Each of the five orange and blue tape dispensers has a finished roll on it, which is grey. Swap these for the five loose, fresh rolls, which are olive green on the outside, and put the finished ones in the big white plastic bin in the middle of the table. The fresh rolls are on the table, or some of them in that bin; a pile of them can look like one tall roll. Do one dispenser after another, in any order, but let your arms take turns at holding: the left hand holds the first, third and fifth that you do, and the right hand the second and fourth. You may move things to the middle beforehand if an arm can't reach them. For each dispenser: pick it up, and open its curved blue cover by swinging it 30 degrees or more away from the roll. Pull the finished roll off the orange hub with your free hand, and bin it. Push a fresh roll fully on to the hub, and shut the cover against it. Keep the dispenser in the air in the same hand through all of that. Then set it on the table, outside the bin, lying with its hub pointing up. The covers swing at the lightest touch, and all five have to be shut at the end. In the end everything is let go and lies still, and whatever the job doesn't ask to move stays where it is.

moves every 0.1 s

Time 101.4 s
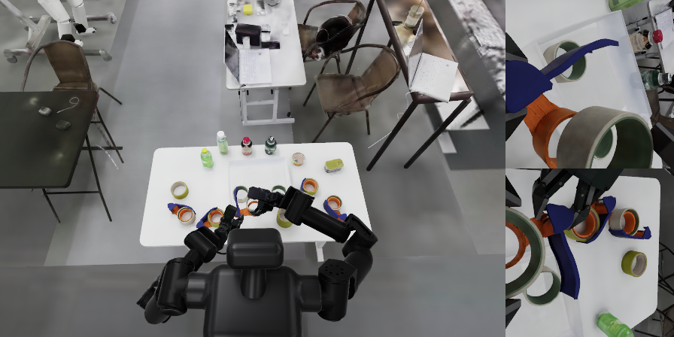C560 R491814382439575526520483596086e590770319 L473834375529563572591506458043e406792270

R509485529500513503490
R510491532500515503490
R510496532499516504490
R511498533499516504490
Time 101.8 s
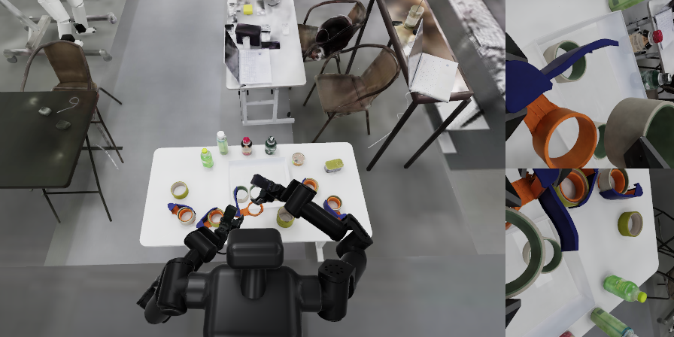C560 R495810397443572540543484589086e584774320 L473834375529563572591506458043e406792270

R512499533499515503490
R511499533499515503490
R511499534499515504490e477510503
R510500533499515504490
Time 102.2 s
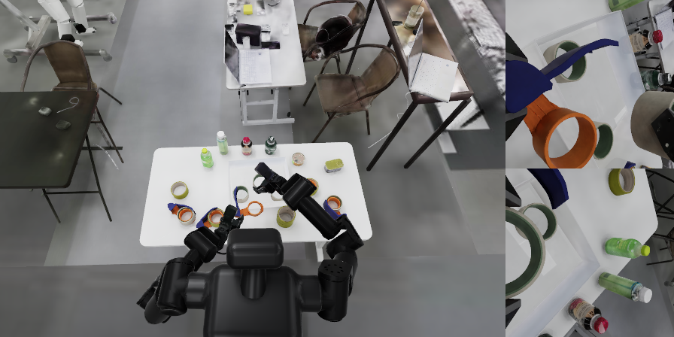C560 R500810411451570551562487577086e576777321 L473834375529563572591506458043e406792270

R511500533499516504490
R511499533499516504490
R511501532499516504490
R510503531499515504490
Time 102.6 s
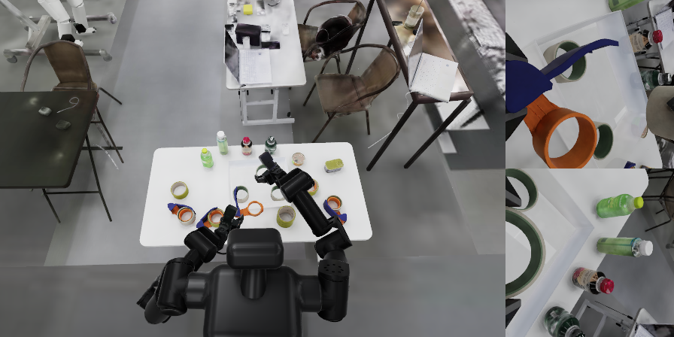C560 R504811424460569560579492561086e566779323 L473834375529563572591506458043e406792270

R509511527499515503490
R508516523499516503490
R505525517499515504490e484503500
R504531514499515504490e487503499
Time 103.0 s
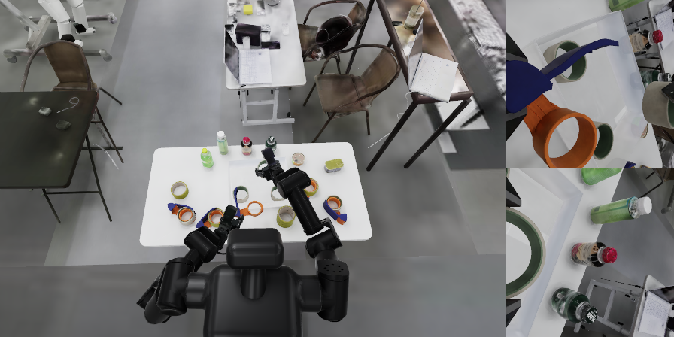C560 R508818434472568568591495542086e558780323 L473834375529563572591506458043e406792270

R507535512498515502490
R502534510498514504490
R502534508499510503490
R502536505499507502490e495498503
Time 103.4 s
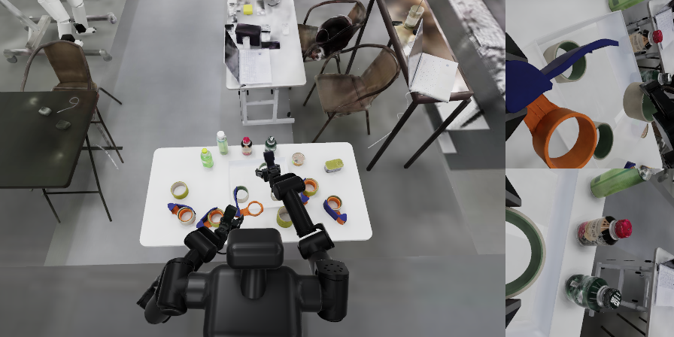C560 R509830438481568571596499526086e551781323 L473834375529563572591506458043e406792270

R502535502499504501490e500496504
R503530501
R502520501
R500516501
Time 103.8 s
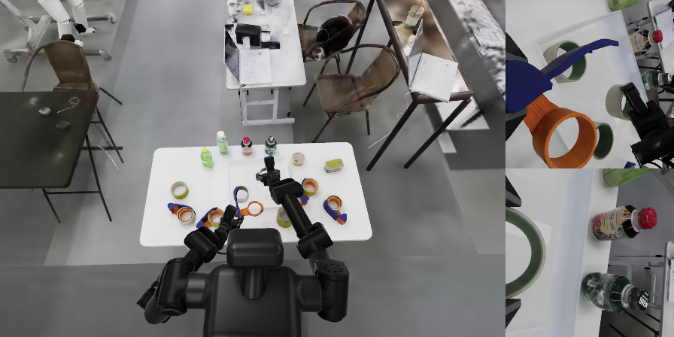C560 R510843438483569571597500523086e550780324 L473834375529563572591506458043e406792270

R499514502
R499513500e502494507
R499510501e504493507
R504507503
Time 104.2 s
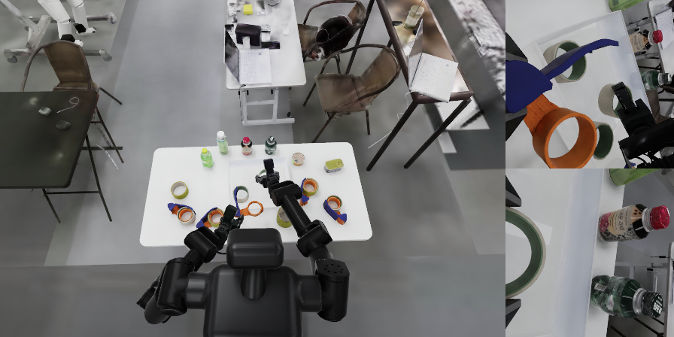C560 R509849438483569571597501523086e550779325 L473834375529563572591506458043e406792270

R502503502
R500503501
R498504502
R499504501
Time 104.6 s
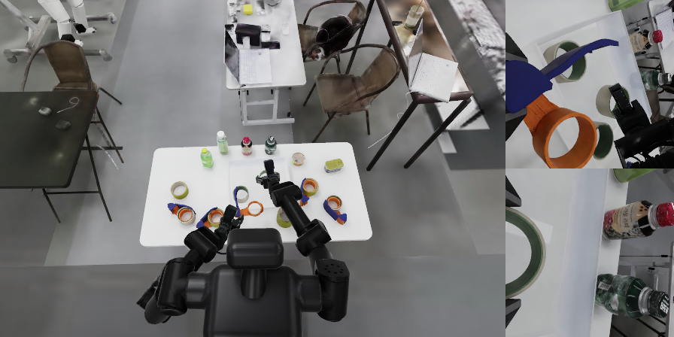C560 R510851438483569571597500523086e549778326 L473834375529563572591506458043e406792270

R499503501501500500514e503495505
R500503502501500500511e503494506
R504502502501499497509
R502499502
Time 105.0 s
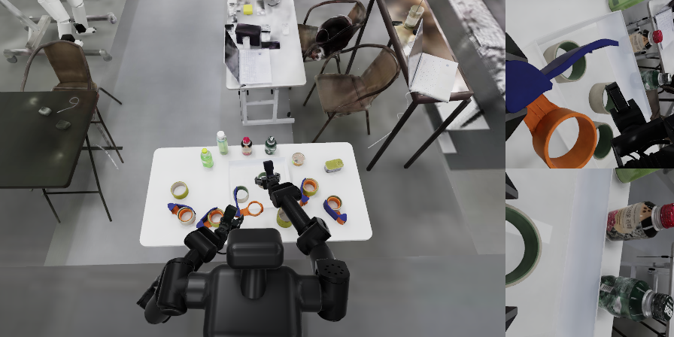C560 R509852438483568571597500523097e549777327 L473834375529563572591506458043e406792270

R501499502
R501499502
hold
R499498501
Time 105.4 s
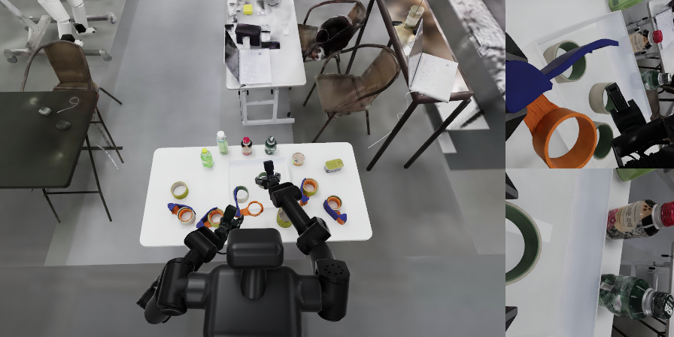C560 R510853438484568571597500523097e549777327 L473834375529563572591506458043e406792270

R499498501
hold
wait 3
R501494498
R501488495
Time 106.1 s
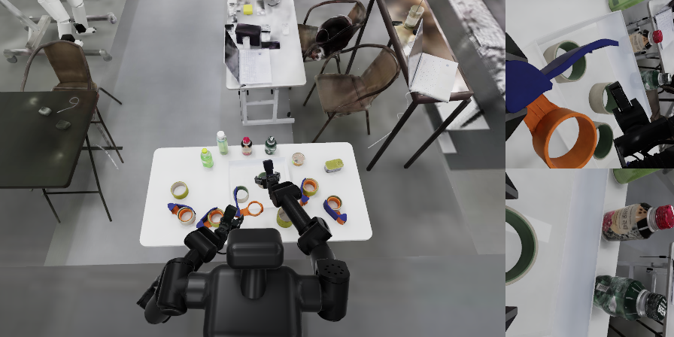C560 R509850438483568572597499523097e551778327 L473834375529563572591506458043e406792270

R503483490499500500510
R505480485499499500510
R507482481499496500507
R510488475498493500500e538504487
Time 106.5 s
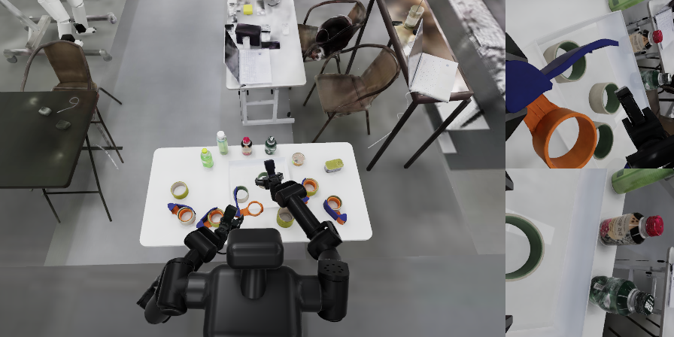C560 R511842432480569569596500527106e562780322 L473834375529563572591506458043e406792270

R513495470498491499500e540501486
R516500468498489497500
R514503464496488498500
R514502465496489498500
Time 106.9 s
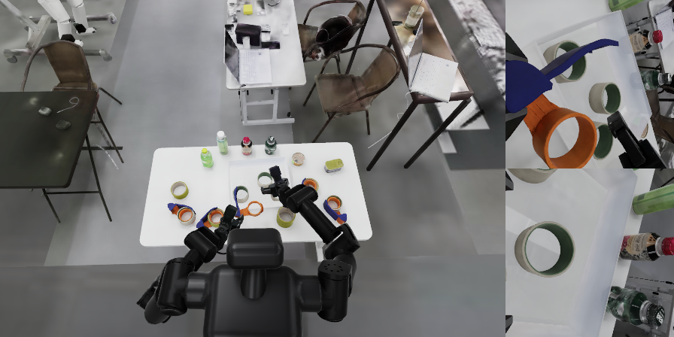C560 R516841419472572563591499542106e578780317 L473834375529563572591506458043e406792270

R515502466497489498500
R514503465497488498500
R515503464496488497500
R514502465496488497500
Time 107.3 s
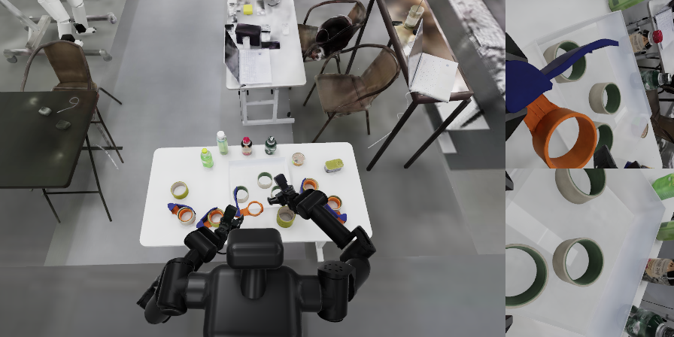C560 R522841405464576554582498557106e590776311 L473834375529563572591506458043e406792270

R514502466497488498500
R515502465497489498500
R515502466497489497500
R513502470497490498500
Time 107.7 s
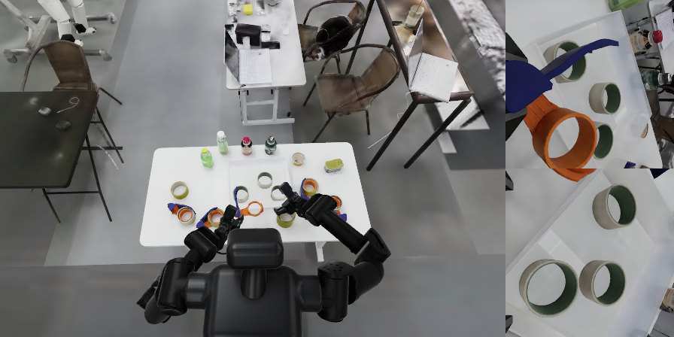C560 R527841392457579544571499570106e600771306 L473834375529563572591506458043e406792270

R510502478498493498500
R508502483498494498500
R506501483498494499500
R507500487499496499500e507497491
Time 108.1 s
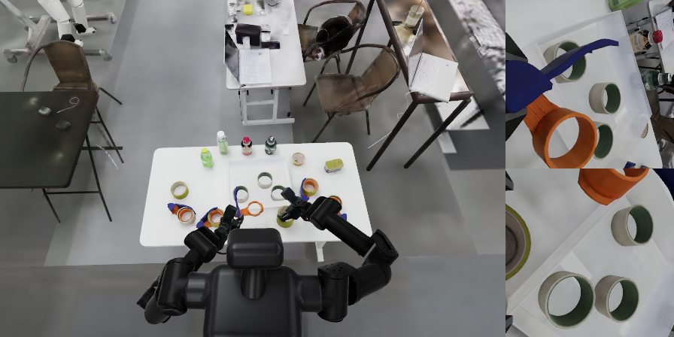C560 R531841385455581538564499577106e605767304 L473834375529563572591506458043e406792270

R505500489499497499500e505499492
R503501490499497500500
R503501495
R503501495
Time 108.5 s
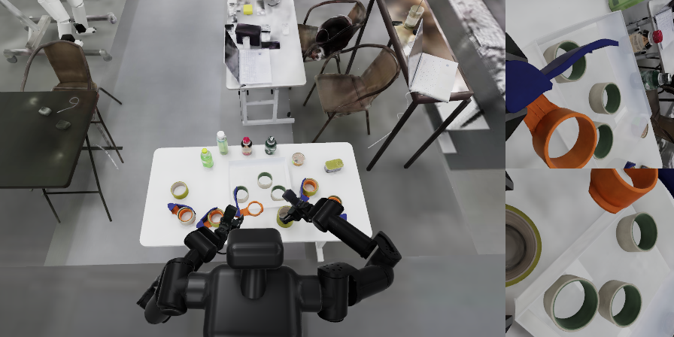C560 R532841383454581537562499579106e607767302 L473834375529563572591506458043e406792270

R502501492499498500500
R504501491499497499500
R504501492499498499500
R502501495
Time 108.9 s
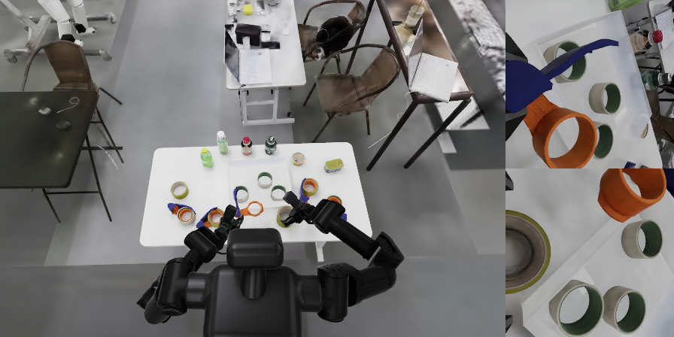C560 R533841380454582535560500580106e608766301 L473834375529563572591506458043e406792270

R501501498
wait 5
R498508500
R497515502
R495523502
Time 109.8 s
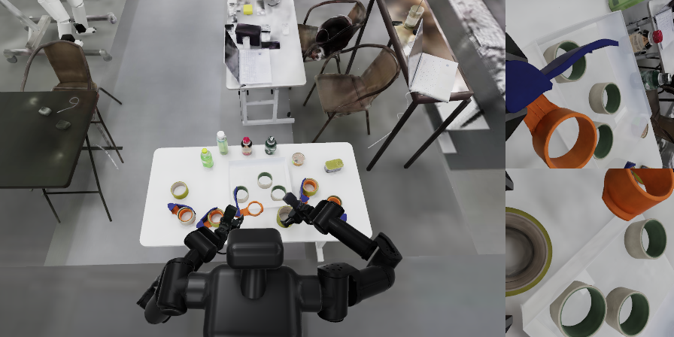C560 R532845380454582535559499580106e607767301 L473834375529563572591506458043e406792270

R494527503
R495522501
R496514500
R498506501500499500460
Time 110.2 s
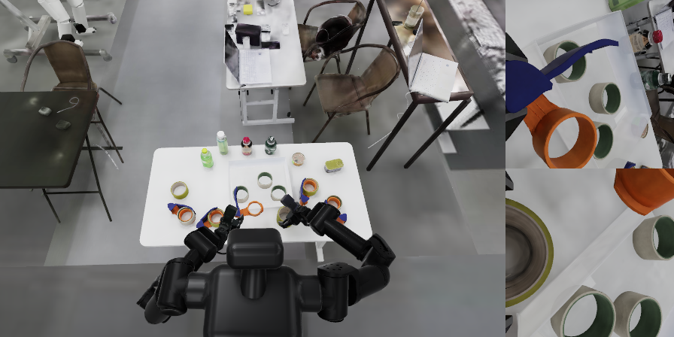C560 R531852381454582534559500580106e604770302 L473834375529563572591506458043e406792270

R499502500500499500460
R501500501500500500460
R501500501500500500460
R500500502500500500460
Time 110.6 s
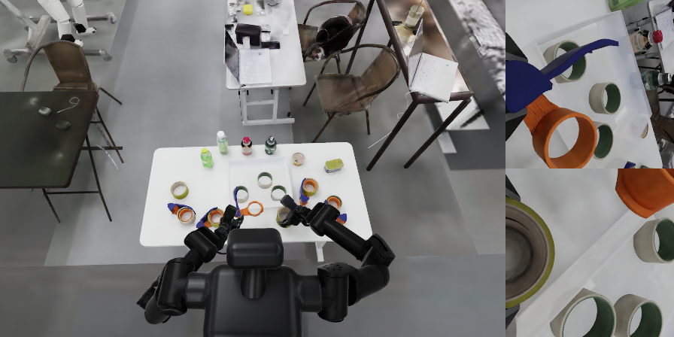C560 R531853380453582533559500581090e603771302 L473834375529563572591506458043e406792270

R500500502500500500460
R500493501
R500487501
R499475502501499500490
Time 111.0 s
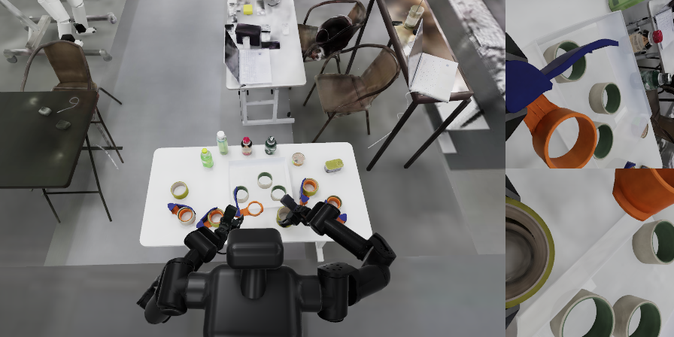C560 R530850380453582532558501581090e604769302 L473834375529563572591506458043e406792270

R498468503503498501490
R496463504504497501490
R496462503504496501490
R494460504505495502490
